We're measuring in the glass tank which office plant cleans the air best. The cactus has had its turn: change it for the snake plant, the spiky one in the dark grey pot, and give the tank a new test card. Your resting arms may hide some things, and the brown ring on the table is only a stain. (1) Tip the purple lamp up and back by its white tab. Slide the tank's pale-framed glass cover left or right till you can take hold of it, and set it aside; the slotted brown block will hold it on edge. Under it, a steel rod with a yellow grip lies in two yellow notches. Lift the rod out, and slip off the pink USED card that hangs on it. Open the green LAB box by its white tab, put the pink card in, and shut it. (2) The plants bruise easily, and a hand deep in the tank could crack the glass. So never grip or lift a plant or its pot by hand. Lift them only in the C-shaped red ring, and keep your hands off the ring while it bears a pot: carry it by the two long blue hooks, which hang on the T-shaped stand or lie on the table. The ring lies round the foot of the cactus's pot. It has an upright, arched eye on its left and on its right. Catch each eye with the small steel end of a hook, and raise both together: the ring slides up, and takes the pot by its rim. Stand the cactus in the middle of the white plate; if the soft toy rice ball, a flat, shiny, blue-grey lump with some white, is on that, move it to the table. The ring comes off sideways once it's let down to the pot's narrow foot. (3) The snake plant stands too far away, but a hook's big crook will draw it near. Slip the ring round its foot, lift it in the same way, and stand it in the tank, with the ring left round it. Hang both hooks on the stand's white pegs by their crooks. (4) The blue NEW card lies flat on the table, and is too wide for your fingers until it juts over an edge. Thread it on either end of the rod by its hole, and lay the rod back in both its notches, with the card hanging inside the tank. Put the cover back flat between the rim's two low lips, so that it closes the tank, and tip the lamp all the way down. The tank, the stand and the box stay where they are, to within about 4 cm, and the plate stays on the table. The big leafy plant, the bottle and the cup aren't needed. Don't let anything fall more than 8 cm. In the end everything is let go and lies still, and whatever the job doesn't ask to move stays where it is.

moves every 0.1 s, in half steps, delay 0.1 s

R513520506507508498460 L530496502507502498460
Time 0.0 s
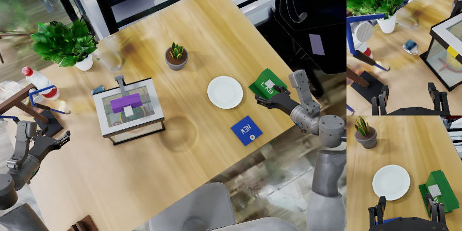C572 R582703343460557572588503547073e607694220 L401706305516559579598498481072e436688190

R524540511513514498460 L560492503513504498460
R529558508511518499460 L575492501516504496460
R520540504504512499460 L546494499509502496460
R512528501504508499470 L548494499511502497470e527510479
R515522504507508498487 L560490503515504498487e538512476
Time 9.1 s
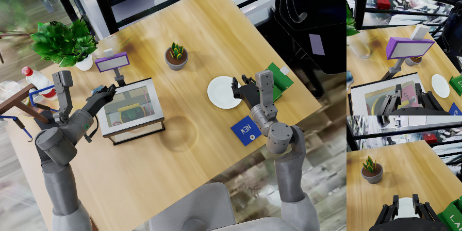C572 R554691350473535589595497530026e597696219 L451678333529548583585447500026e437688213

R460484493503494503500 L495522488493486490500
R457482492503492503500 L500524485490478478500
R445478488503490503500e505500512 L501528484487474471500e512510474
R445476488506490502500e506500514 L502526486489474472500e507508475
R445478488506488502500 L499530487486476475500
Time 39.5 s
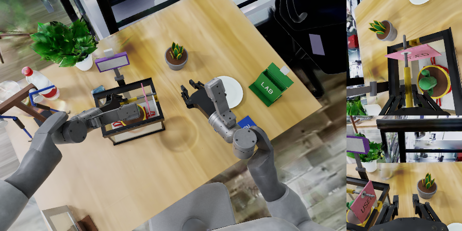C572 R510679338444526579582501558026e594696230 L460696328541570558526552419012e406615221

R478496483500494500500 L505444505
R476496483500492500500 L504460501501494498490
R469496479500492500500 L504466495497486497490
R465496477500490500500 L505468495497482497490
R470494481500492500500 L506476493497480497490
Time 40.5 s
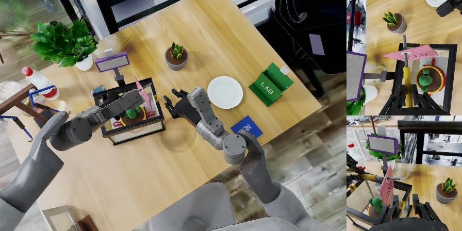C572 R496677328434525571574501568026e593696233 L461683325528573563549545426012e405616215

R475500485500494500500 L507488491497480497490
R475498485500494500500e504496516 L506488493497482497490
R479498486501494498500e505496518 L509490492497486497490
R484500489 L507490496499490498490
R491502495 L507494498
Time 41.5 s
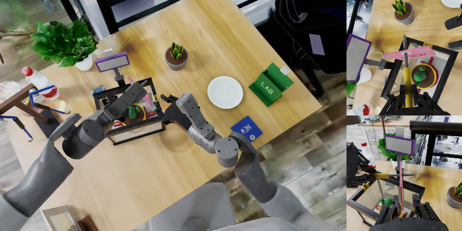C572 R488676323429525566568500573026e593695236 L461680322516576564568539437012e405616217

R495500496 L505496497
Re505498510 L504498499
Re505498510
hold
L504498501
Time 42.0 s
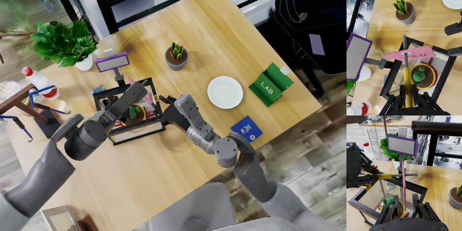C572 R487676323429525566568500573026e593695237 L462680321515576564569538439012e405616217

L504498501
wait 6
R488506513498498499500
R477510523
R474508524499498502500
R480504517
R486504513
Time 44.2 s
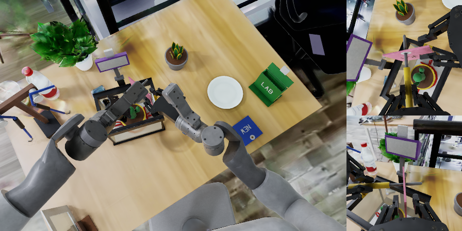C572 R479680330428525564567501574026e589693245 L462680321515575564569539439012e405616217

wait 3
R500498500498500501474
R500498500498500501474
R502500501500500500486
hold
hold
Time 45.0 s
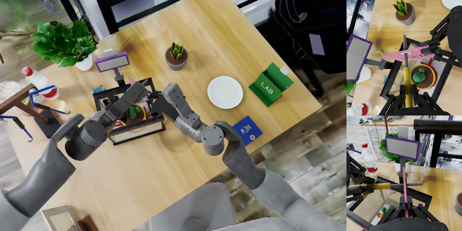C572 R479679330428525564567502574004e589693245 L462680321515575564569539439012e405616217

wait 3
R519500520
R538500542
R550500558
R550498558
R555502539 L491506473497500497490
R564506523500504500498 L485514444492500491490
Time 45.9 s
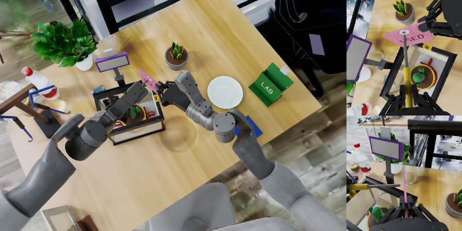C572 R488680340427526564566502575004e595691248 L462680320515575564569538438012e405616216

R566510510 L481520430491498489490
R546506505500504500498 L485514450493498494490
R548506507 L487514451493498494490
R554506507 L484516439494500492490
R569510512500504500498 L481520428493498490490
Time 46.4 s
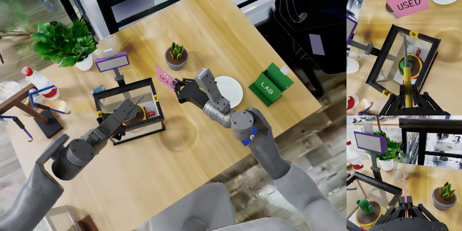C572 R500681342429526565568501573004e603691246 L459683308520578560571530437012e402620204

R548508507e523500477 L488514449494498492490
R546508505500504500498e521500477 L489516451494498492490
R557508506 L486520440493498490490
R566510509500504500498 L483524429491498489490
R548508507 L490516449494498492490
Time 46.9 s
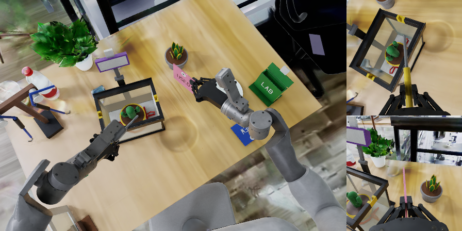C572 R516684345431526567570501572004e612689240 L455688292526579555574520436012e404629185

R546506507 L492528456494498492490
R557506506499502502498 L490542449492500491490
R569510512500506500498 L488552438489498488490
R546510505 L494536457492498491490
R546508505 L496546470495498495490
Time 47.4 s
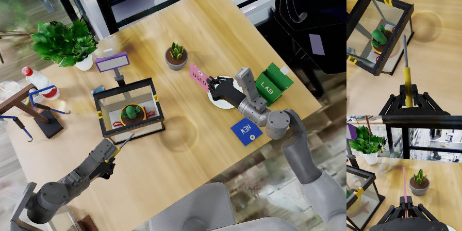C572 R530686347432525569572501570004e620686236 L452696280531580551576511436012e408634171

R557508506500502500498 L496562476495500495490
R571512512500506500498e522490475 L494576469491498493490e508514486
R548512507e509496482 L494552477493498496490e507518490
R548512507 L500550492
R558510508498504499498 L500562500499500496490
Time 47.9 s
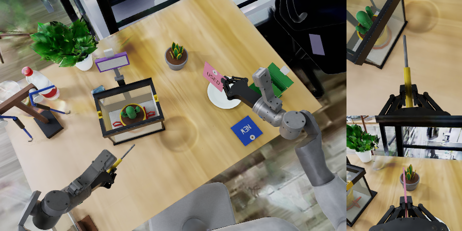C572 R542687348433525570573501569004e625684231 L451710274534581548576506436012e410636168

R571514512499506498498 L500578494
R548510507 L500558492
R550510508 L501558490494500498490
R558510508499504502498 L501566496495500496490
R571514512500506500498 L500580492495500496490e479480565
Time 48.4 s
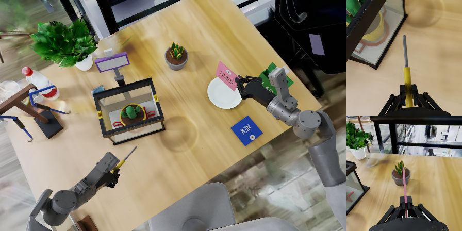C572 R555689350435525572574500567004e630681228 L451724275536580548577504436012e406633175

R548512506 L498558491e486486550
R552510507498504499498 L496540493
R564510508 L498534499
R575512513500506500498e508494488 L500540494496500499490
R575514513500506500498e503496488 L500540492
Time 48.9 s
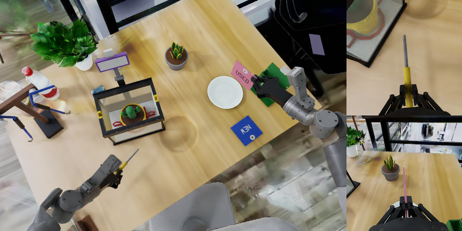C572 R570692352437526573576500565004e634678226 L451736275537580547577502436012e403628189

R574514511 L498542491
R576514511500506500498 L498542491e500482573
R576512511500506500498 L498536491e502484567
R573512508500504500498 L496530493
R570512510 L497524495
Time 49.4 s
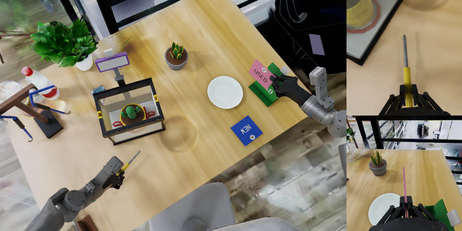C572 R587695354439525575578500563004e636676224 L451745275538580547577501436012e402624204

R546508507498504499498 L500516494496500499490
R538506507 L501512498
R536504506500504500498 L500512500
R538504507 L499512498
R528502504 L499510498e504496522
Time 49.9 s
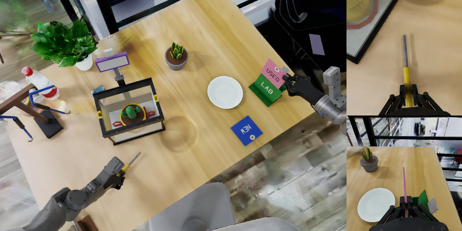C572 R598697356441526577579500561004e638674225 L451748274538581545577500436012e403625210

R524502503 L499508498e504496522
R520500504 L497508497
R517500505 L496506501
R517498505e495506503 L498506499
R515498504e494506500 L500504500
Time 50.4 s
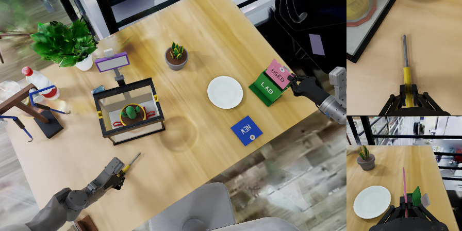C572 R603698356441526577579500561004e638673225 L451750274538581545577500436012e403625213

R517498505501504502498 L500506500
R512500503 L498504499
R506500502
hold
hold
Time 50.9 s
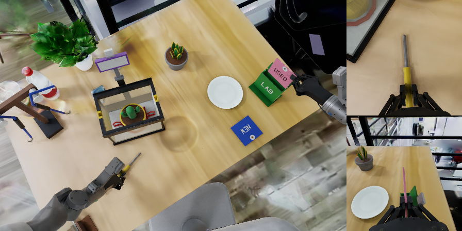C572 R605698357442525577580500560004e638674225 L451751274538581545577500436012e403625213

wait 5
R498508501 L501500498500500500525
R495516503 L501500498500500500525
R495528503 L493472494500498500520
R498534501 L489442488502498501505
R498532501 L490434493
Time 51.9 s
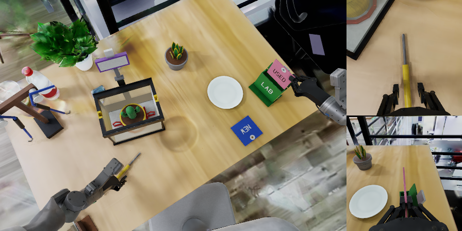C572 R605700357442525578580500560004e637675226 L450749273538581545577500436035e403624211

R496538501 L488432507505492495500
R496546501 L481426515508486494500
R496552499 L478418525513480491500e553588351
R496536499 L479436521512486495500e532532430
R498530501 L484458504505492497500
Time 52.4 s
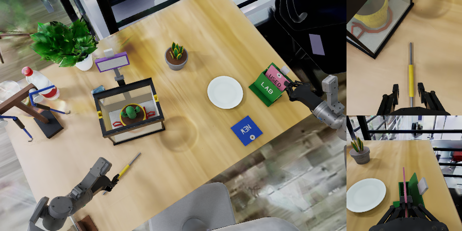C572 R605712357443525578580500559004e634678228 L446731273537578551582500442036e409639170

R498526501 L487462502502492499500
R496526501 L486464504504492499500
R496520501 L491472504504494499500
R496516501 L494478500
R496512499 L496482501502498499500
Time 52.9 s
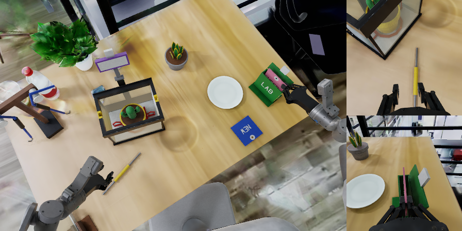C572 R605718357443525578581500559004e632679229 L442723273534575556585500447036e414642163

R496510499 L496484501
R496510501 L496486501502496501500
R496510501 L496486501
R496510501 L496488501
R498508501 L496488501501498498500
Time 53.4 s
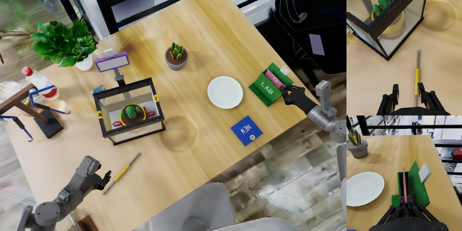C572 R605721357443525578581500559004e631680230 L441719274533574558586500449036e415643160

R498504501 L498494499
hold
R496500499
R496500499
R496500499
R496500499
R496500499
R496500499
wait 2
R498498501500500500514 L483496516508488500500
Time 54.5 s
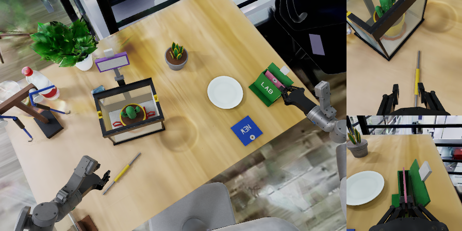C572 R605722357442525578580500560004e631680231 L441718274534574558587500450036e416643159

R498498501500500500510 L468494530519476499500
R500500500500500500507 L462492537524472496500
L461494535523472494500
R504472495 L461496535520474495500
R507442490 L464496531520474497500
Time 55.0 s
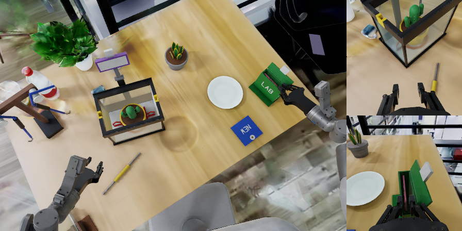C572 R605721357442525578580500560012e631680230 L433716281521563575595504469036e421648156

R512442493 L474496524515482498500
R522452504497498495500 L474496526516480496500
R529450515494498492500 L463492535520474497500
R544460535492498483500 L462494537522472496500
R548482551489496480500 L462494537524472496500e536560506
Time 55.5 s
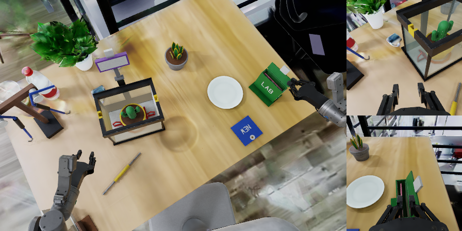C572 R609709358442530576579499561012e637674230 L424715289505549587599505491036e426656155

R533494537493498488500 L477498523513484498500e526542503
R533494538493498488500 L476494524513482498500
R541506547488496482500 L463492533520476497500
R525510557494498486500 L462494537524472496500
R495524553 L460494538524472496500
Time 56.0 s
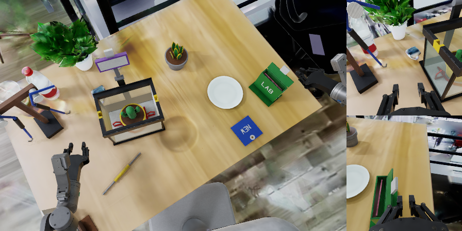C572 R618710368445545571577493564012e638668243 L416714296487535593599503513036e433668157

R471540544 L462492539522472496500
R468540541 L460492538522472496500
R463508512 L462490539524472496500
R461478483 L460494538524472496500
R457468463502498501500 L462494539524472496500
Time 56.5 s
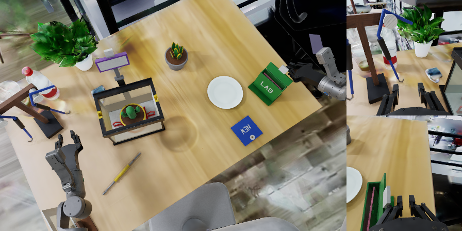C572 R611715375446546570577493564012e633670251 L405712305464516592593495537036e441682166

R458476459 L462492537522470496500e548554564
R456490458501498502500e504520449 L462492539522472496500e547548570
R454500458503498503500e495524451 L462490539524472496500
R459518461 L470494531517478499500
R468526468 L483496522511488499500
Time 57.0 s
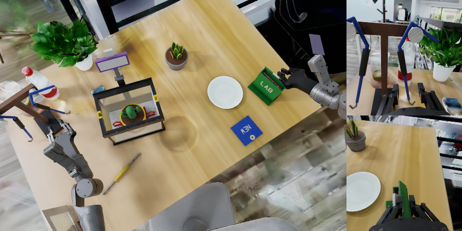C572 R600711366444543571576492565012e635674240 L395710313442501581580483557036e451693181

R476526476502500501500 L487496515509492498500
R487514488 L493498509504494499500
R492516491 L496498507504496501500
R495516495 L494498507504496501500
R494520492 L493498509504496499500
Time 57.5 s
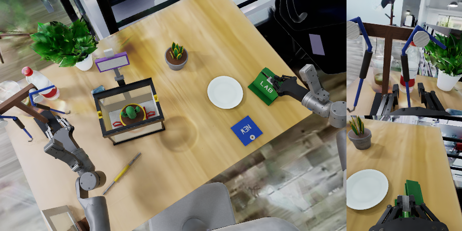C572 R595716362444542571576492565012e634676235 L392710315437497578576479561036e454696187

R495518495 L496496507
R497518495 L496496505502496501500
R497518495 L496498505
R498518493499500502500 L498498508504496501500
R498516493 L496496507
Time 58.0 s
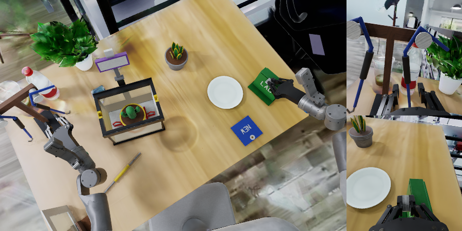C572 R593719361443542571576492565012e633678234 L391710316435495575574478563036e455696189

R501512496 L498498506
R501508498
R502504501
hold
hold
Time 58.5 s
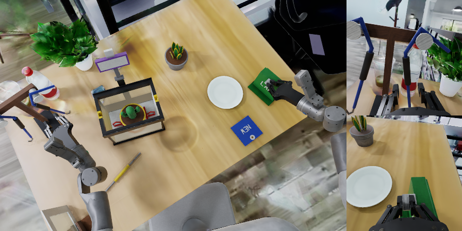C572 R593721360443541571576493565012e632678234 L391709317434495575574477564036e455697191

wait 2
L484498518
L472498532
L469494535
L477496523
L480498519
L482500518
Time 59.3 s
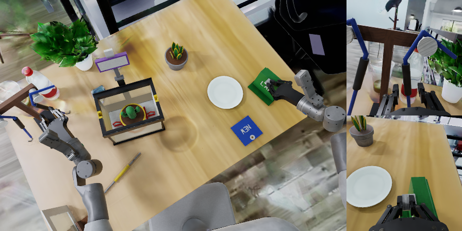C572 R593721360443542571576493565012e632678234 L385709323434494575574477564036e452696198

L484498514
L488498511
L488498511
L488498511
L489498509
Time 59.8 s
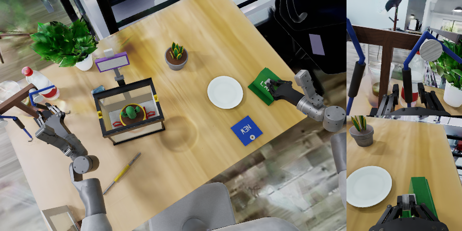C572 R593721360443542571576493565012e632678234 L382709327434494575574477564036e451696201

L489500509
L492500506
L497500503
hold
hold
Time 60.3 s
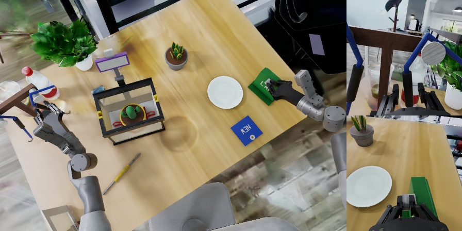C572 R593721360443542571576493565012e632678234 L381708328434494575574477564036e450696203

hold
R493474496502500499528 L498500499502500499464
R486448492502500499528 L498500499502500499464
R466454480509500498519 L498500499500500500477
R454478472515500498500 L500500500500500500486
R442500465516498496500 L500478500500500500486
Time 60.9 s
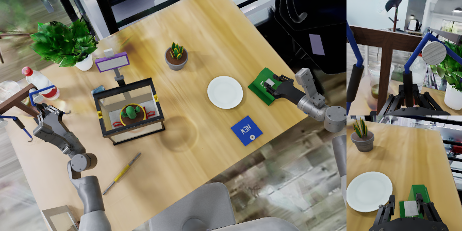C572 R590714359445539574577488563040e633678230 L381708328434494575574477563016e450696203

R441502466516500496500 L501456498500500500486
R441500466515498498500 L520460474
R445502468513498499500 L537482450
R461502476509500498500 L538500455
R457502475509500498500 L531484459496506493490
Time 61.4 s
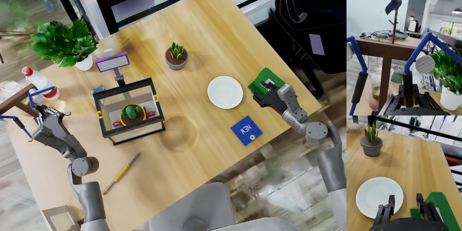C572 R578714352447532579576477560040e630681221 L385702323434494575574477563016e451696196

R452498472513500498500 L527462456494512486490
R457500475510498501500 L517460461495510490490
R459502476508498500500 L510450472493514490490
R455500475513500498500 L505440474489520480490e482484462
R459500476509498498500e477512477 L500442479493514488490e488488476
